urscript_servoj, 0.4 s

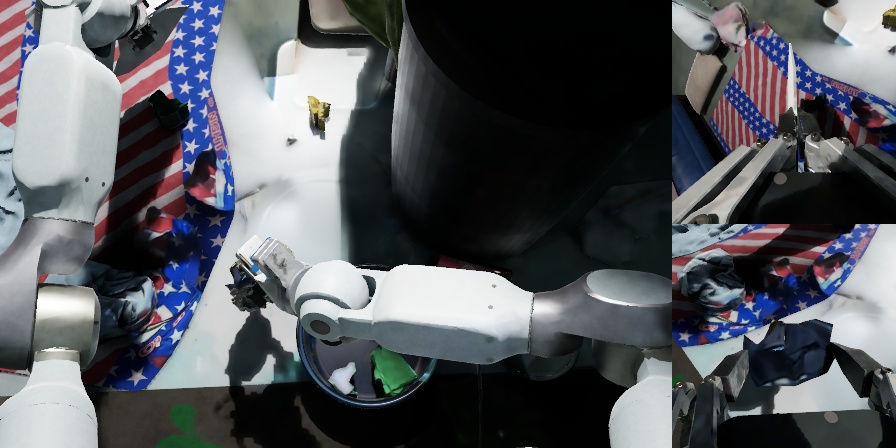R joints -14 72 -63 87 73 -30 30, 443 157 167, 40 46 -79, 75 -66 0, 80. L joints 8 -71 -10 -57 53 38 66, 784 300 394, 59 6 -81, -65 -56 -51, 2. Camera 99 22 1188, 39 -1 -92, -4 -100 0
servoj([-0.2475, 1.2636, -1.1003, 1.5171, 1.2768, -0.5233, 0.5260]) # right
rq_move(54) # right
servoj([0.1418, -1.2331, -0.1816, -0.9993, 0.9302, 0.6686, 1.1503]) # left
rq_move(249) # left

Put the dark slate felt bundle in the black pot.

servoj([-0.2775, 1.2501, -1.0786, 1.5631, 1.3107, -0.5198, 0.6278]) # right
rq_move(157) # right
rq_move(255) # left
